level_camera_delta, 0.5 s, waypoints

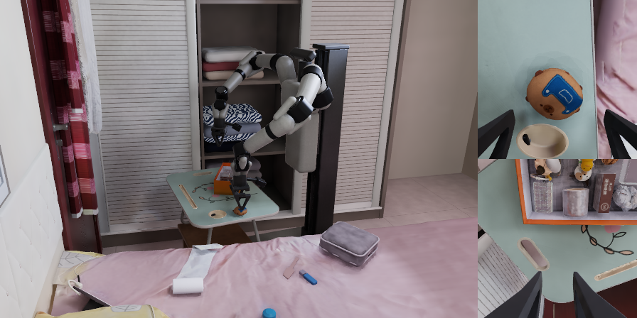R -97 659 2031, -1 100 -1, -14 -1 -99, 27. L 4 796 1635, 1 100 1, 21 1 -98, 79. Camera 851, 0 34 94, 100 0 0

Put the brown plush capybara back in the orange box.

R500500500500500500501 L499508503500501500501
